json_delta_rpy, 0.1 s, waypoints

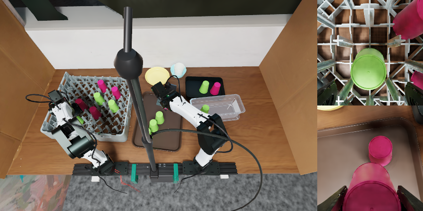R 351 -72 165, 55 -6 -83, -27 -96 -11, 47. L 284 481 128, 30 26 -92, 66 -75 0, 67. Camera -180 -34 1010, 51 1 -86, 0 -100 -2

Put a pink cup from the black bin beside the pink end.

{"right": {"position": {"x": 0.7, "y": 3.5, "z": -10.0}, "rotation": {"roll": 0.3, "pitch": -0.3, "yaw": 0.0}, "grip": 0.41}, "left": {"position": {"x": 2.6, "y": 4.6, "z": -8.2}, "rotation": {"roll": 0.2, "pitch": -0.7, "yaw": 0.3}}}
